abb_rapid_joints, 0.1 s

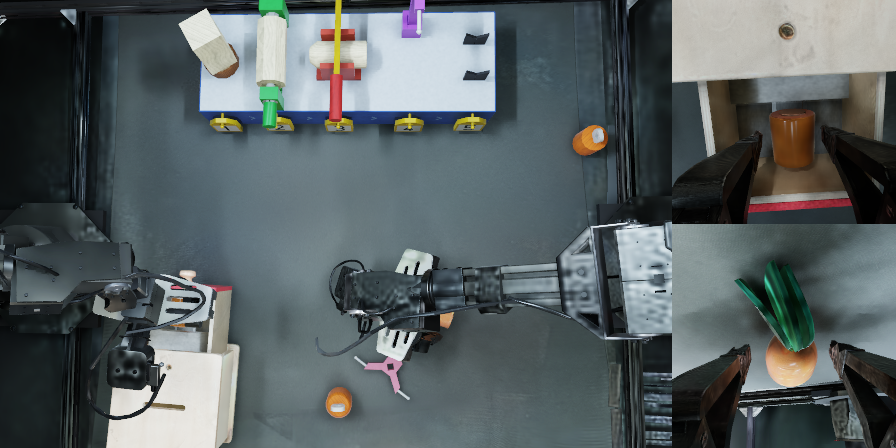R joints 4 30 6 12 85 18, -70 -144 21, -17 -52 -84, 95 -30 0, 60. L joints -1 -14 47 158 -60 -75, -68 237 76, -33 2 -94, 6 100 0, 45. Camera -5 -37 868, 8 6 -99, 0 -100 -6
T_ROB_R: MoveAbsJ [3.8,29.7,5.8,11.9,84.9,18.2], vmax, fine, tool0;
T_ROB_R: g_MoveTo 60.3;
T_ROB_L: MoveAbsJ [-0.5,-14.1,46.7,157.7,-59.8,-75.1], vmax, fine, tool0;
T_ROB_L: g_MoveTo 45.1;

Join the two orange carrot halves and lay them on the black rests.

T_ROB_R: MoveAbsJ [4.2,29.6,6.0,11.3,84.7,18.4], vmax, fine, tool0;
T_ROB_R: g_MoveTo 61.4;
T_ROB_L: MoveAbsJ [-1.0,-13.7,47.7,157.3,-58.1,-74.9], vmax, fine, tool0;
T_ROB_L: g_MoveTo 45.7;
